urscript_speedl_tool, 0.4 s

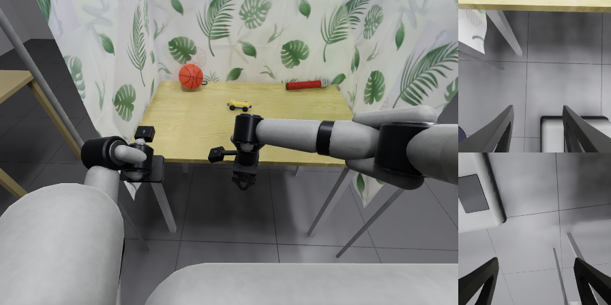R 54 561 436, 0 100 0, 17 0 98, 71. L -212 506 409, 0 86 50, 100 0 0, 46. Base. Camera 647, 1 72 70, 100 -1 0

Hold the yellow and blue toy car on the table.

speedl(in_tool([0.000, 0.000, 0.000, 0.00, 0.00, 0.00]), a=5) # right
rq_move(50) # right
speedl(in_tool([0.000, 0.000, 0.000, 0.00, 0.00, 0.00]), a=5) # left
rq_move(122) # left
set_base([0.050, 0.000, 0.000])
